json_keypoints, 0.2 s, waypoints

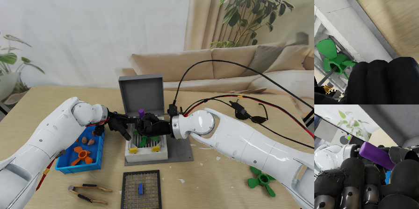R 504 67 184, 81 46 -37, 48 -88 -5, 18, tips -9 -118 221, -9 -153 193, -1 -115 125, 6 -114 112, 16 -123 108. L 496 140 76, -57 -54 -62, 82 -29 -50, 78, tips -42 96 208, -20 194 203, 0 121 121, 2 119 99, 18 123 95. Camera 87 -23 721, 68 5 -74, 1 -100 -5
{"right": {"points": [406.7, 12.0, 227.8, 494.8, 83.8, 184.9, 512.8, 50.9, 183.0], "thumb": [-9.2, -118.1, 220.5], "index": [-9.4, -153.4, 192.9], "middle": [-1.3, -115.2, 124.8], "ring": [6.2, -114.2, 111.6], "little": [15.5, -123.2, 108.5]}, "left": {"points": [563.8, 205.0, 149.6, 535.6, 125.5, 51.1, 455.5, 154.0, 99.9], "thumb": [-41.5, 95.7, 207.7], "index": [-19.6, 194.3, 202.8], "middle": [-0.2, 121.4, 120.7], "ring": [1.9, 118.6, 98.9], "little": [18.4, 122.6, 95.4]}}

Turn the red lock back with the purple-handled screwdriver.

{"right": {"points": [404.8, 12.1, 220.0, 497.0, 76.1, 176.4, 506.5, 58.5, 175.4], "thumb": [-10.1, -118.6, 220.5], "index": [-9.5, -153.6, 193.1], "ring": [6.1, -114.2, 111.5]}, "left": {"points": [563.4, 206.7, 149.4, 536.4, 126.0, 50.9, 454.0, 155.2, 101.0], "thumb": [-40.4, 96.6, 208.0], "index": [-18.8, 193.3, 202.8], "middle": [-0.2, 121.4, 120.8]}}
